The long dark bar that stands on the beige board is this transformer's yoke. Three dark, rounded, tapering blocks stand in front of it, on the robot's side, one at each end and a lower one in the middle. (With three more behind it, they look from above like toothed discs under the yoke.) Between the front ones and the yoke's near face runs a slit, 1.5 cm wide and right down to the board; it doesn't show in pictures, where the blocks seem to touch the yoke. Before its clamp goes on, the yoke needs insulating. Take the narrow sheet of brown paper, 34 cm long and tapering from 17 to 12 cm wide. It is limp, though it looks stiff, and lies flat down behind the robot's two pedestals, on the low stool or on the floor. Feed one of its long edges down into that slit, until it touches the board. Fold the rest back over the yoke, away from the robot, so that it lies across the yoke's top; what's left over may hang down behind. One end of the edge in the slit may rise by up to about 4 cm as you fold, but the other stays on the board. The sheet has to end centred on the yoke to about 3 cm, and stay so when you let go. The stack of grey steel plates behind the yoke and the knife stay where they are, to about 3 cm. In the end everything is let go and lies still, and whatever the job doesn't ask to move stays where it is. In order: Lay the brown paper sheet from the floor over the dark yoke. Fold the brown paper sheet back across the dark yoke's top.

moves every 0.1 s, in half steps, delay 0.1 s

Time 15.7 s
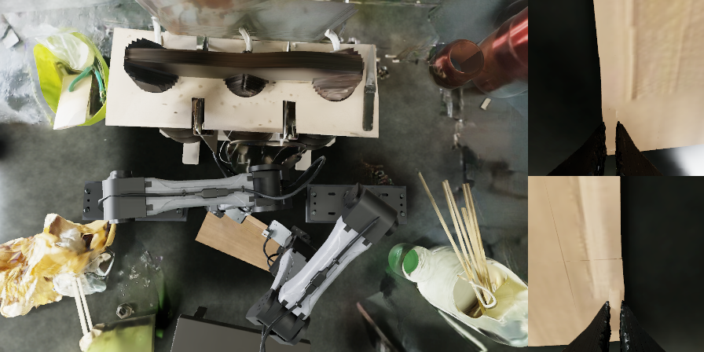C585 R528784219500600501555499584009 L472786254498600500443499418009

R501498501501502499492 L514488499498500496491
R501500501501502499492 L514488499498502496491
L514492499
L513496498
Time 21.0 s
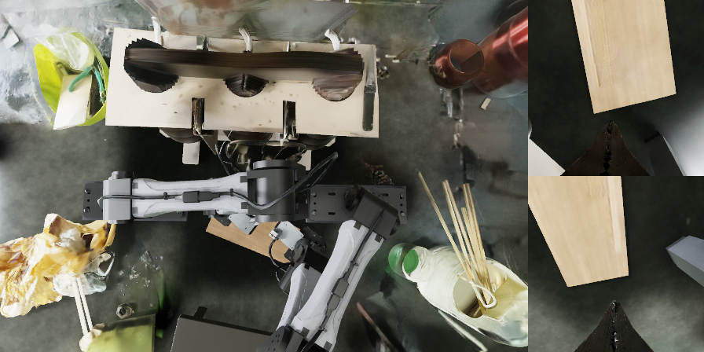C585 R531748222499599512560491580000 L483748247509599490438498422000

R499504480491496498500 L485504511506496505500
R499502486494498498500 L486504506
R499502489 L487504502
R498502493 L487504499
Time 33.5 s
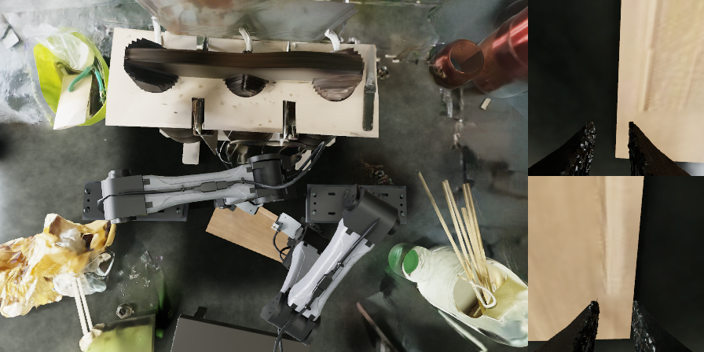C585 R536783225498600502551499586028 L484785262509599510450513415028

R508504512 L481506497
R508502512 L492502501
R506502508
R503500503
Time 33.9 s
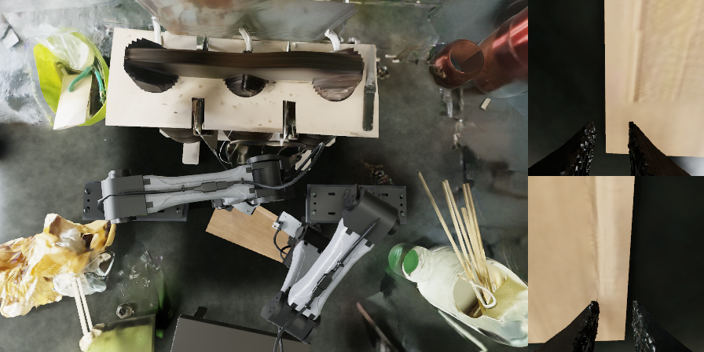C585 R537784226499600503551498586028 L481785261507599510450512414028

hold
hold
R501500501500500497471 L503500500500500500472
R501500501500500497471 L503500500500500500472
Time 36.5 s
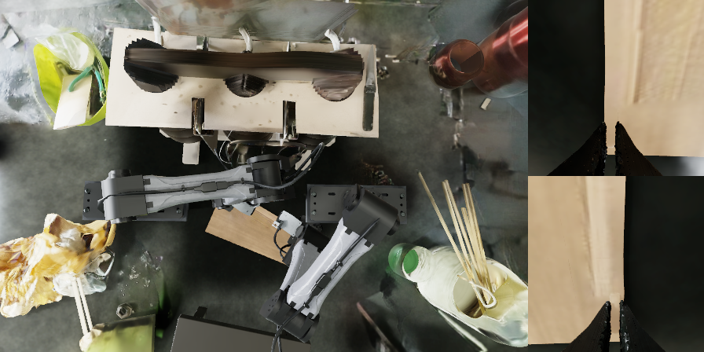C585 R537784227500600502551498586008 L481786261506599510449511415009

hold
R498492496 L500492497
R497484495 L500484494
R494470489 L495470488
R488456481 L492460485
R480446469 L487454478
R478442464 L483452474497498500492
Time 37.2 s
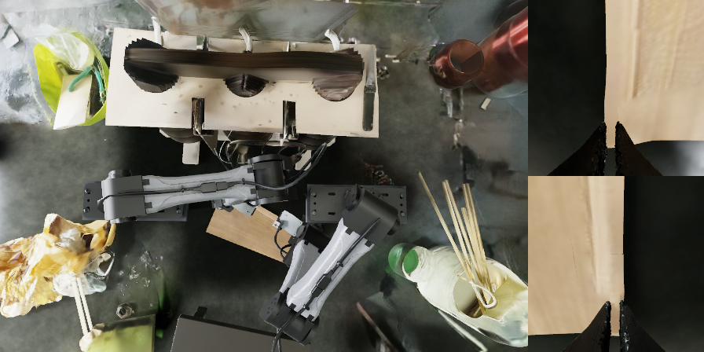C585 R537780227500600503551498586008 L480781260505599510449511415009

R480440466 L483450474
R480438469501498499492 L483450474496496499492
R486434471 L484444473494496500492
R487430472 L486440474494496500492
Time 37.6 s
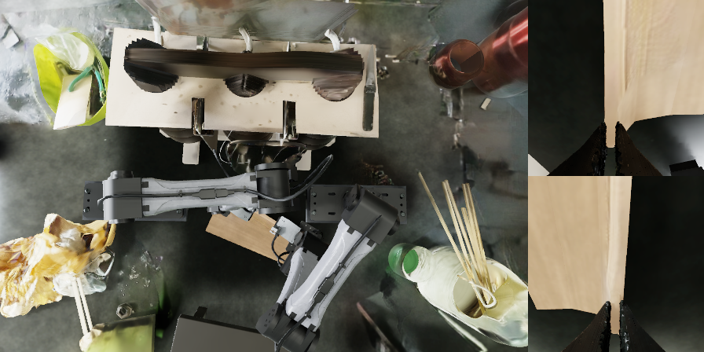C585 R534772222499600501551499586008 L478772257505600508448510415009

R493424478 L491432476493496502492
R497420482 L494430479493496502492
R499418483 L496426480493496502492
R500416484 L494426479492496503492
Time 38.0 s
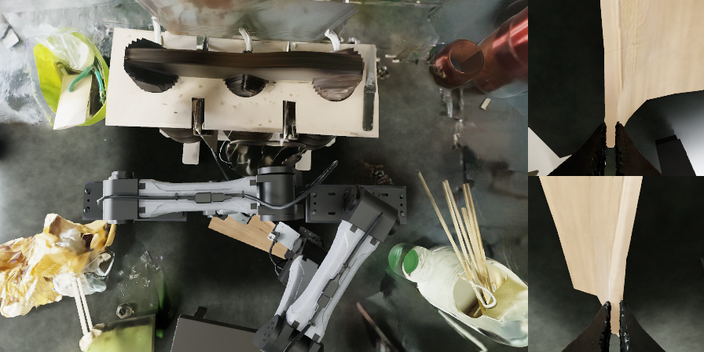C585 R532760219500600501551499586008 L478761255504600507448508415009

R500416484 L491426476490496505492
R501416487 L490428475489496506492
R502418489 L487426475491498508492
R502416491 L483426474491498508492
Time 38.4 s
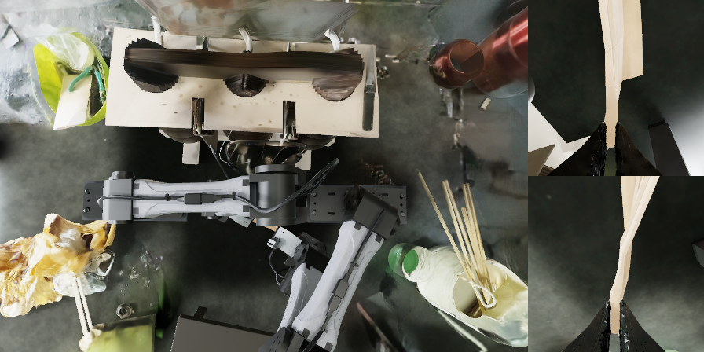C585 R532747215500600500550500586009 L479748253504600505449506414009

R504414496506502500492 L482422476491498508492
R504410498506502500492 L479422479492498509492
R506408502507502498492 L476418482494498510492
R506408505508502497492 L475418480494498510492
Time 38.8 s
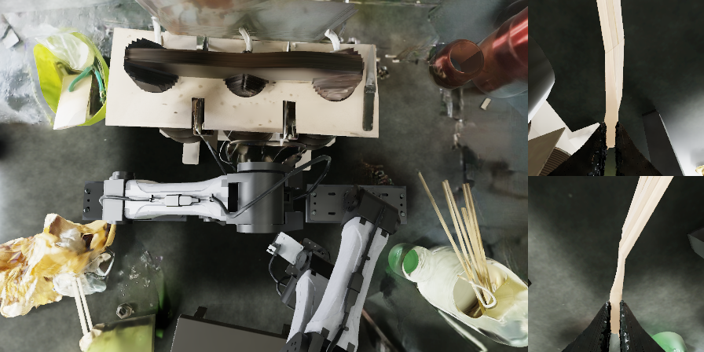C585 R531734213499600499551502586009 L480734251505600503448505414009

R507406507510500498492 L471416482495498512492
R511406512511500496492 L468418482494498513492
R514406518511500496492 L465418485495498514492
R515408522512500495492 L462418485494498516492
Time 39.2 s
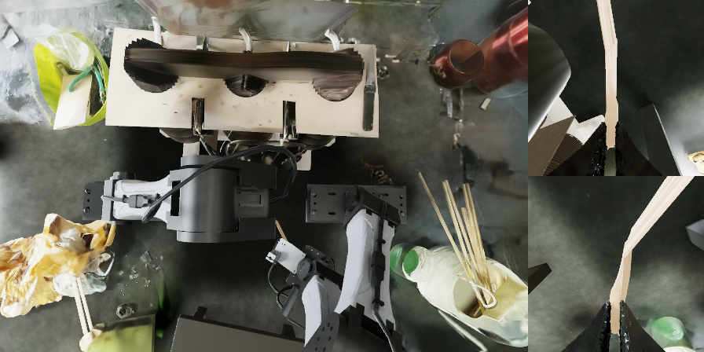C585 R529717209498600496551505586009 L482717250508600502448506415009

R517410523515500495492 L459418485495498517492
R517410523515500495492 L455418484497498519492
R517408526517500493492 L449420485497500521492
R517408529517500493492 L451420486497498521492
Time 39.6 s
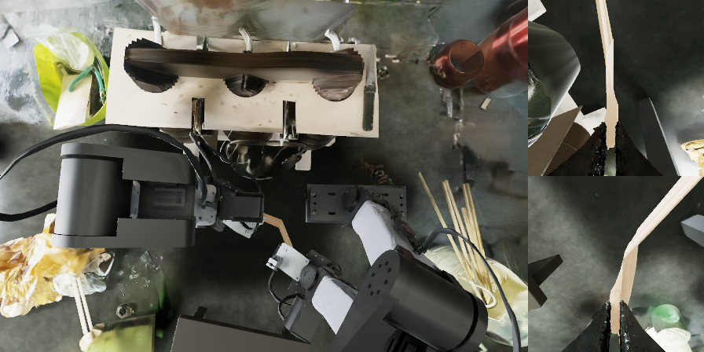C585 R529702209498600496551505586009 L482702249509600502448506415009

R514436526517500493492 L455450490497498521492
R510462519514500496492 L465476491496498520492
R509484516513500498492 L474496490495498517492
R505488510508500499492 L485498490497498513492
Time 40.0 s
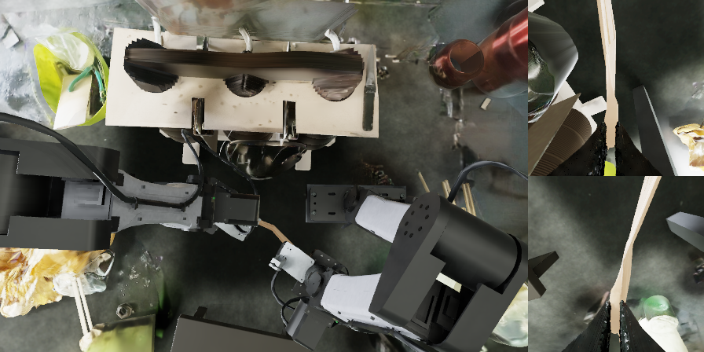C585 R531696211501600500552499586009 L478696249504600501448503415009

R499486499 L492498491498498509492
R497486495 L492498491498498509492
R494488492 L493500493498498506492
R494490492 L493502496
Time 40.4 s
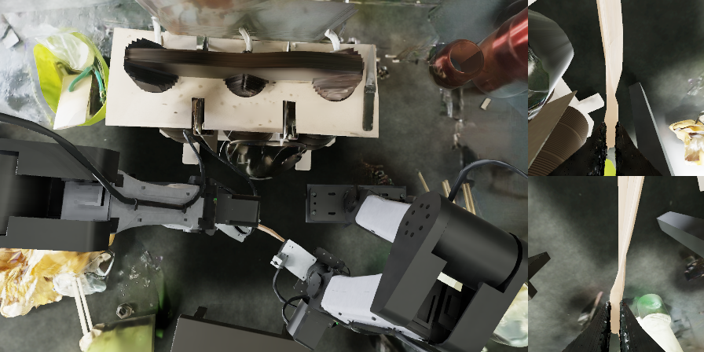C585 R532695212503600503552496586009 L477696248502600500448501414009

R494494495 L493504499
R497498497 L496502499
R497500497
hold
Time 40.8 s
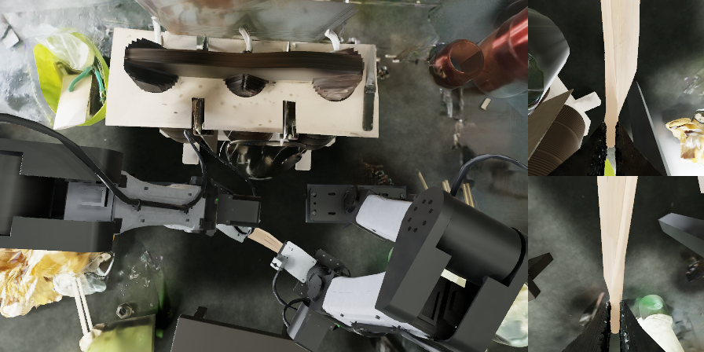C585 R532694212501600503552497585009 L476696247500600500449500414009

hold
hold
hold
hold
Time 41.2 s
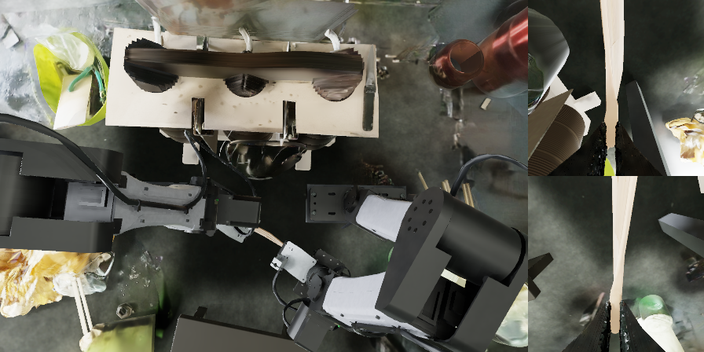C585 R532694212501600503552497585009 L476696247500600500449500414009

hold
hold
hold
hold
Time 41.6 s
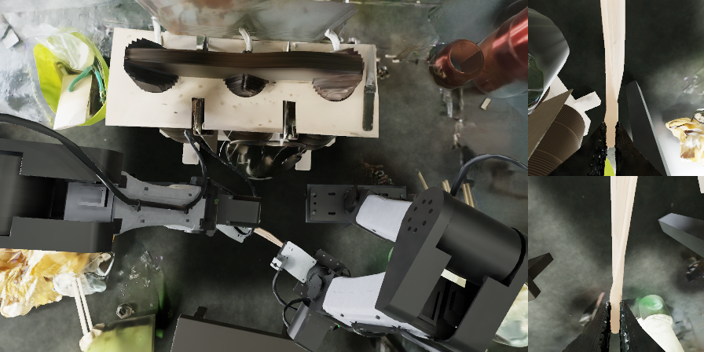C585 R532694212501600503552497585009 L476696247500600500449500414009

hold
hold
hold
hold
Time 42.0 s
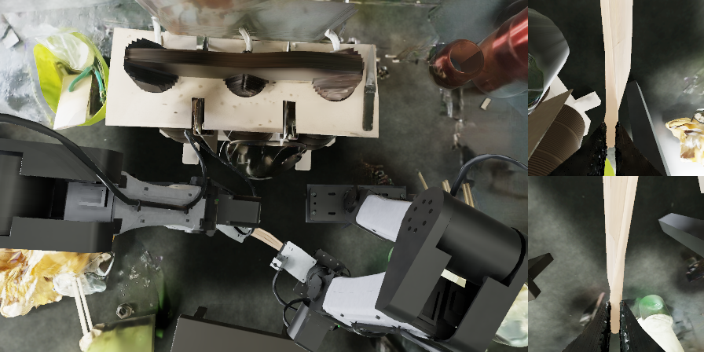C585 R532694212501600503552497585009 L476696247500600500449500414009

hold
hold
hold
hold
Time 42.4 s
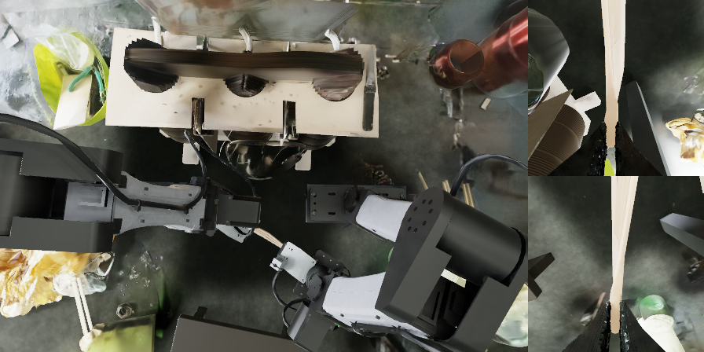C585 R531694212501600503552497585009 L476696247500600500449500414009

hold
hold
hold
hold
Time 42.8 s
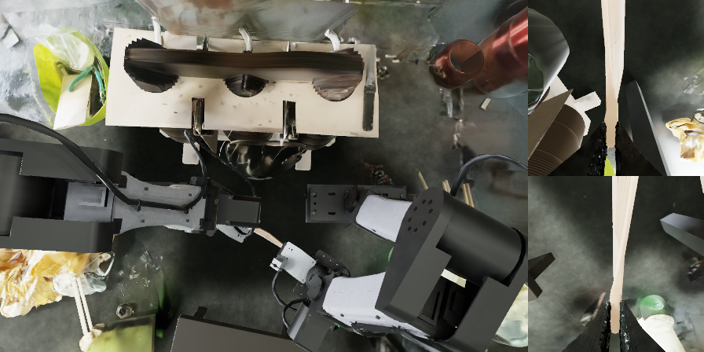C585 R531694212501600503552497585009 L476696247500600500449500414009

hold
hold
hold
hold
hold
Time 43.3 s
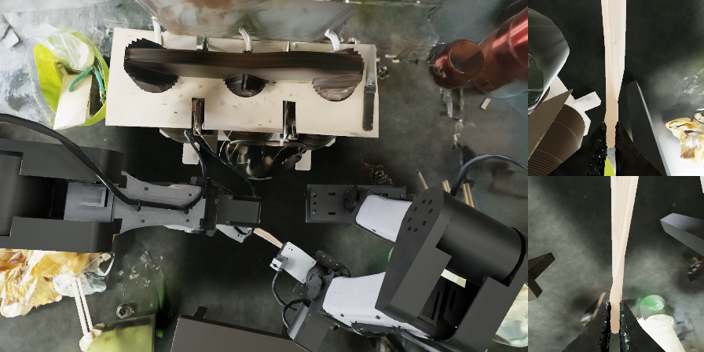C585 R531694212501600503552497585009 L476696247500600500449500414009

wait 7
R498480496 L497478497501504501492
R495460493503502503492 L494454495503506503492
R489424485504504504492 L490410491503508505492
R486396480507504507492 L485380490505504507492
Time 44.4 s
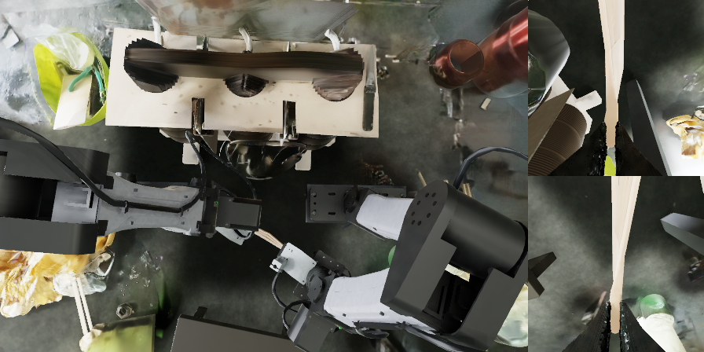C585 R530690209500600501552500585009 L476691246500600500445500416009

R484382491512506508492 L478360494508502509492
R488380511520510507492 L467358501511502515492
R485388535526514507492 L459362522517504517492
R483392546527518508492 L458364538521508516492
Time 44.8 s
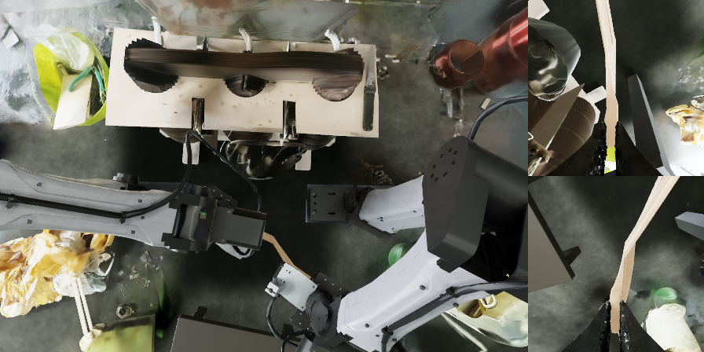C585 R526671202495600498554504584009 L478668244500600503442503419009

R476400564527522508492 L461370565528514511492
R470404573526526510492 L465374581532522507492
R469422580525526508492 L471394590531524504492
R475436579523524507492 L477410589530524502492
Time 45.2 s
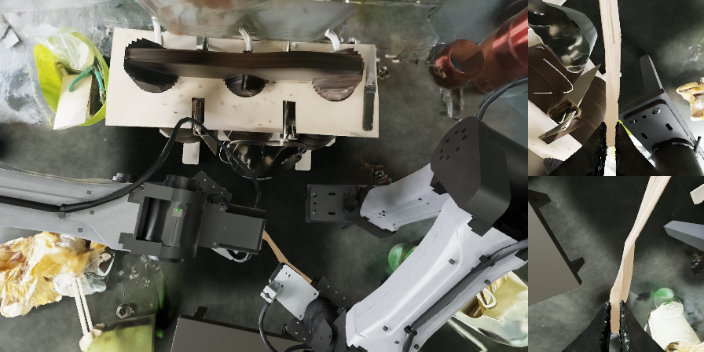C585 R521657208491599506562501579009 L476648253500599515436512424009

R478444576522520506492 L481424585528524501492
R484456558517514505492 L487446563521520500492
R485456559516510506492 L490446563521518497492
R487454566514508505492 L491444570521516494492
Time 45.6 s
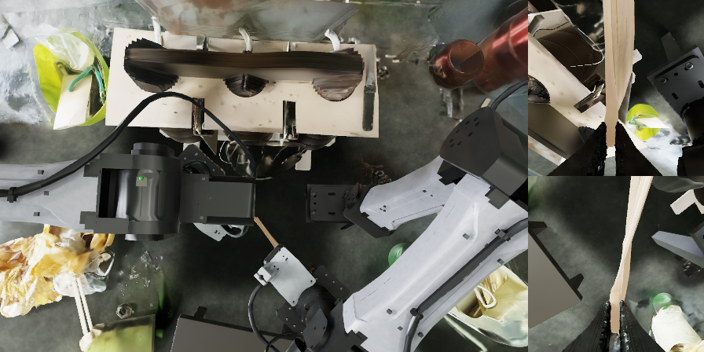C585 R518652215490599513568498573009 L474640262501597524430518431009

R483448576513508506492 L494434583524514491492
R487454560512504505492 L495446565521514492492
R496458568513496503492 L492450563519510493492
R500460578513490501492 L491452567519506493492
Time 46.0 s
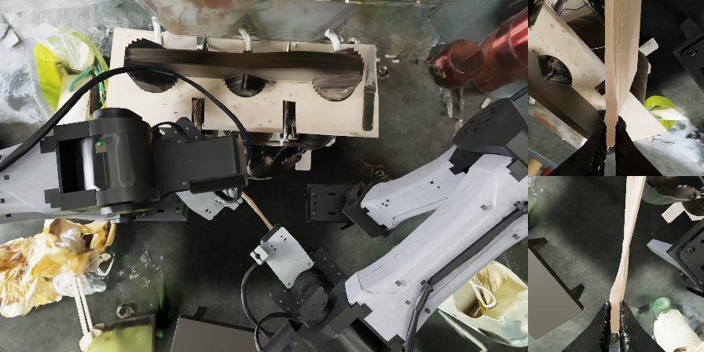C585 R516646224488598516572497569009 L473633272505595531427525436009

R501454595513488501492 L491446580521500489492
R505464576513488501492 L495454563519502488492
R510468576514482496492 L499458558519502488492
R513470581514478494492 L504458562519498485492
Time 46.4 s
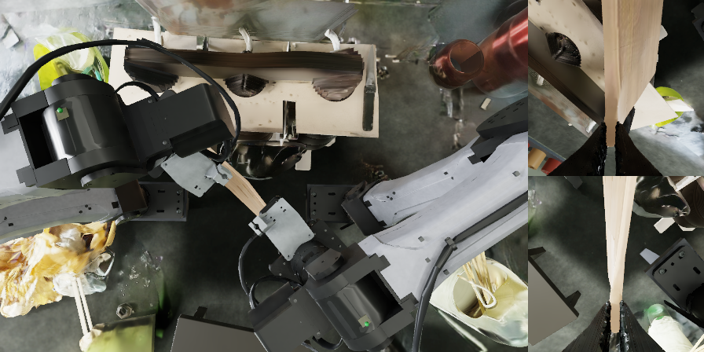C585 R515642234487598517572497570009 L470629280504594534429527435009

R517466595512476495492 L502454574520490483492
R517472571511478496492 L508460560519494482492
R520474568511472494492 L511464557517494483492
R519476575511468491492 L511464560517490483492
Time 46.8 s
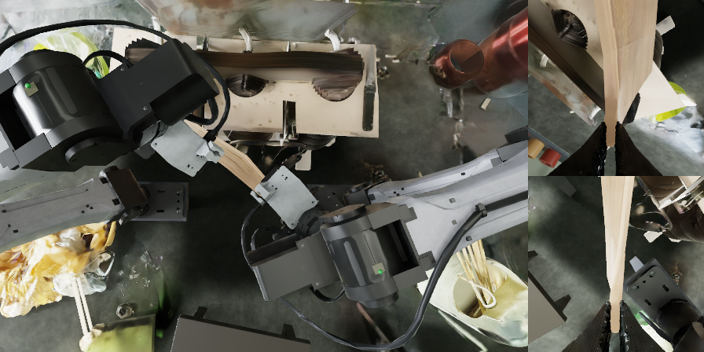C585 R516638246486597518568496573009 L467626287503593538433530432009

R521472591511470491492 L507460568517484483492
R524470588508462491492 L510464567516482485492
R522468581507456493492 L511468566513480485492
R517470571504454493492 L509470562513480485492
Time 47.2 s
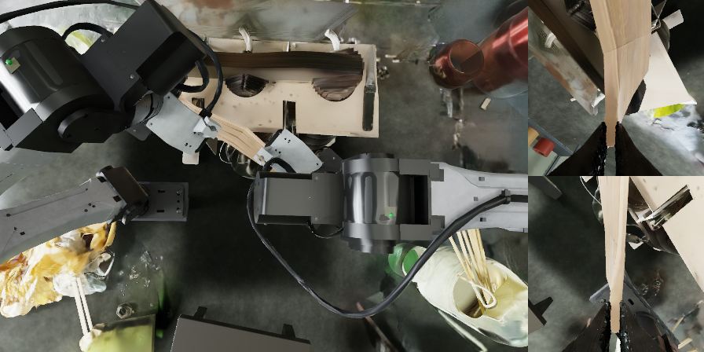C585 R520635263489597522563489577009 L465623294500591541440533427009

R516472570504450493492 L509470559512476487492
R511472569501446493492 L506472556509474487492
R508476563501448493492 L505474552508472488492
R504476568502448494492 L500478551506468490492
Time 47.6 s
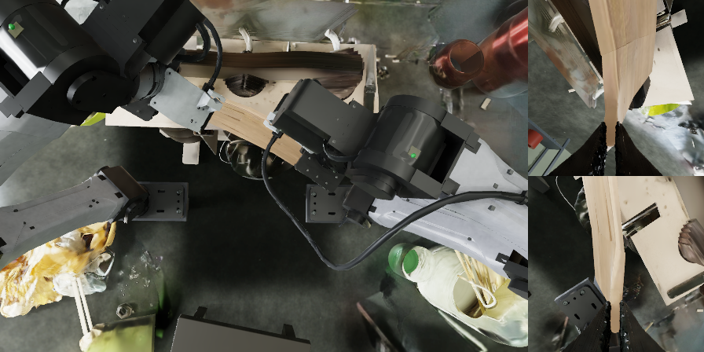C585 R524632274490597522553487583009 L465621299498592540448533421009

R504478571501448493492 L499480547505466491492
R503478569502454494492 L498482544505466491492
R503476572504452496492 L494484540504464493492
R502478574504454496492 L491484535502464494492
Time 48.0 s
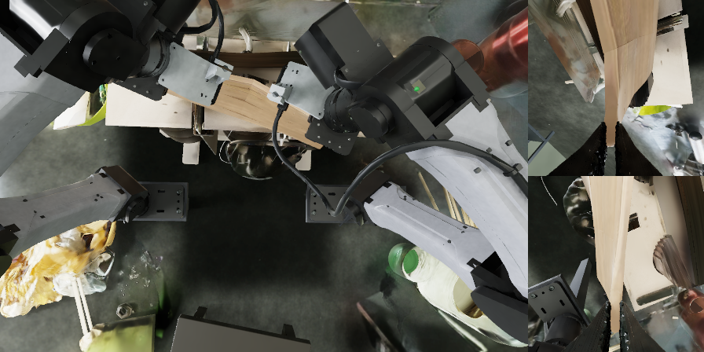C585 R526631286492598518535486592009 L465620305494592538461533414009

R503476572507458495492 L489484533501464496492
R497482551507466498492 L490486526503472497492
R497484543507470498492 L489488522503474497492
R498484541506476500492 L490488520503476497492
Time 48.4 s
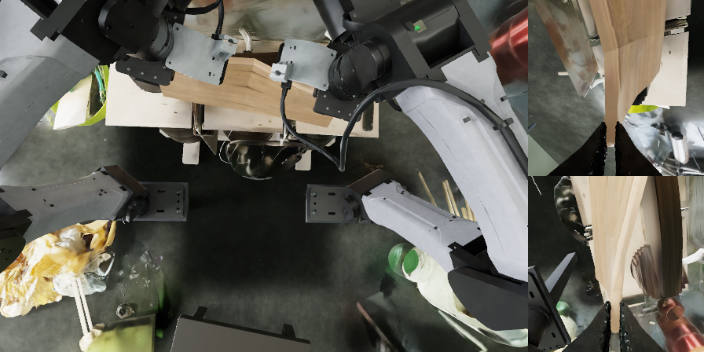C585 R527629294492598517522485596009 L465620308491593535471531410009

R497482546506482500492 L490488523504478496492
R498486541506484500492 L491490522504480496492
R498486536504486501492 L491490519504482498492
R499486531504488501492 L493488517504484498492
